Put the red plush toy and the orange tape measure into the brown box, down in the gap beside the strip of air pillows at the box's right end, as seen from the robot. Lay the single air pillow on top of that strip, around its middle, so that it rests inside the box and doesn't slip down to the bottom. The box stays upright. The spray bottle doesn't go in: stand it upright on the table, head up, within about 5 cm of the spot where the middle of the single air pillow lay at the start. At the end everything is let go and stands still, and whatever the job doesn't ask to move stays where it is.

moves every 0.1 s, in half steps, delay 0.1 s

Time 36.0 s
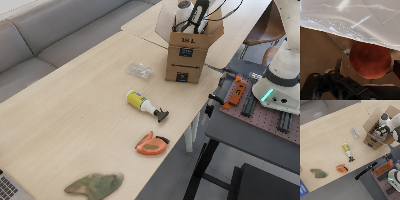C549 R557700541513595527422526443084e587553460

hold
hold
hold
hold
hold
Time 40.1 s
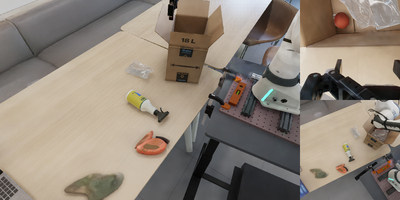C549 R531627507507597525474526407084e614513427

R442480425488456496500
R450482431490460497500
R445484429490458497500
R439486426488456496500
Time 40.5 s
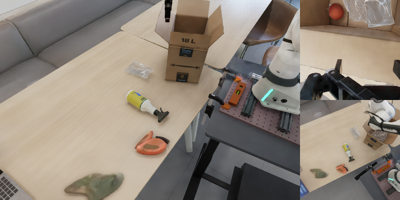C549 R523626498505597525492525403084e613513425

R445488436490460497500
R441492431490458497500
R439498426489456494500
R445500436489462494500
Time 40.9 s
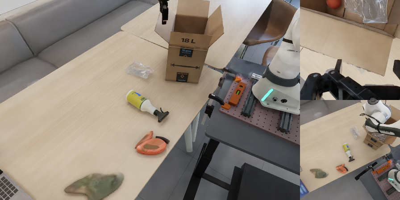C549 R516624489504597524511524404084e612513424

R442506429491458495500
R439510426492456494500
R448510435491460495500
R452514428492458494500
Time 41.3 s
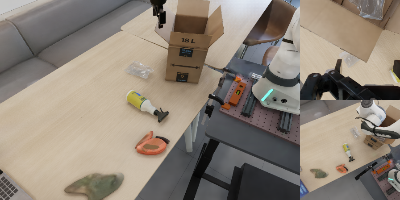C549 R510625479503597524530522407084e610514422

R455516422494454495500
R462512435494460495500
R463516429496458495500
R463518424496452495500
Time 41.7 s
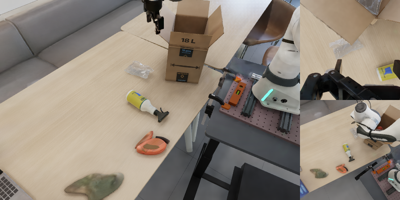C549 R505627469503597523547519414084e608515421

R469516439497460496500
R471522433499456497500
R472526429499452497500
R475524440498458499500
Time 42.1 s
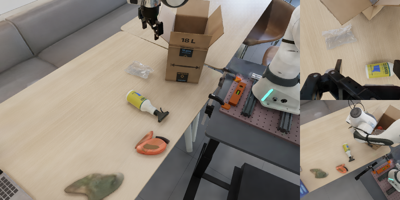C549 R501629459502597523563516424084e606515420

R477530432500456500500
R480534426500450500500
R485530438500458500500
R487534430500456500500
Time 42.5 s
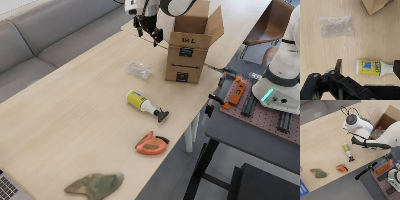C549 R499633450500597524577515438084e604516418

R487536426500452500500
R489530438498458499500
R493536431498456499500
R493540427500452500500
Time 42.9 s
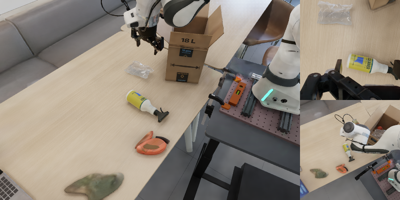C549 R498638440498597525587514454084e603517417

R494534438499458502500
R496540430500456500500
R498542425500450500500
R496534437499458502500
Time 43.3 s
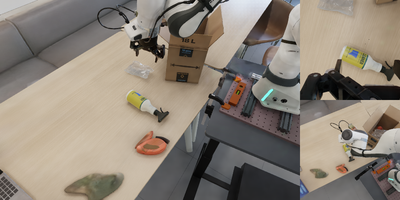C549 R497644431495596526595513471084e601517416

R500540430499456502500
R500542426500452500500
R499536436498460499500
R500540430498456499500
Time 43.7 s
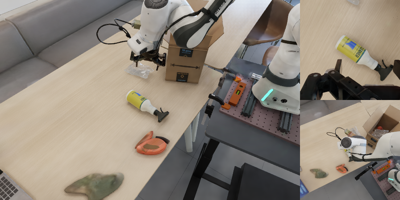C549 R498649422491596527599512491084e599518414

R498542425499452502500
R499534436499458502500
R503540429499456502500
R502542422500452500500
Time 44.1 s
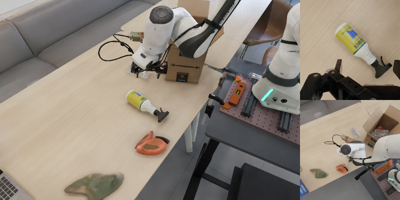C549 R498655414487595527599511510084e596520413

R501534433497460501500
R502538427498456499500
R500542421497452501500
R501534433497460501500
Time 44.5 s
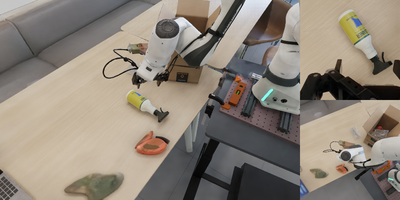C549 R498661405482595527595510529084e593522411

R505540426497458501500
R504542419500452500500
R502534431499460502500
R506540427497458501500
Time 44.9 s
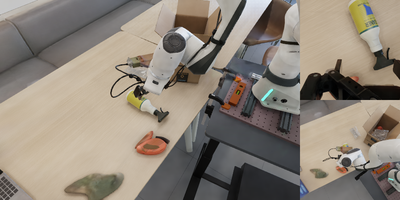C549 R499667395478594525588508547084e590524409

R508542423499454502500
R506534436497462501500
R515540431497460501500
R521542425498456504500
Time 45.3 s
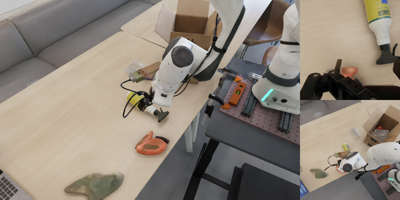C549 R501673387473594523577507564084e587527406

R517534437496462503500
R527536435498460504500
R532536433500456504500
R539534434502452505500
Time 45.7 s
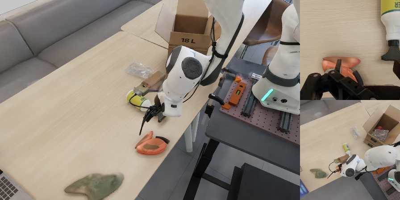C549 R504678379467592520562505578084e584530403

R545534435503450506500
R549532440503448508500
R552530444503448508500
R558528449503448508500
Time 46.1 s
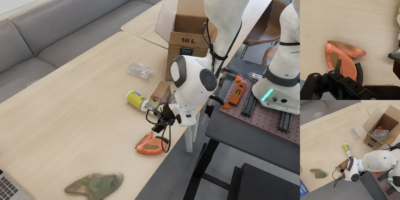C549 R509684372457589515539503592084e583532398

R561526453502450505500
R552518464501464503500
R551514468501468503500
R550512469500470504500
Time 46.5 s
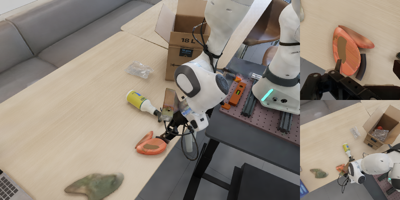C549 R515688367450586507515501599084e582533396

R551512470500472504500
R548510477499478502500
R545508483498482499500
R540506487498484499500
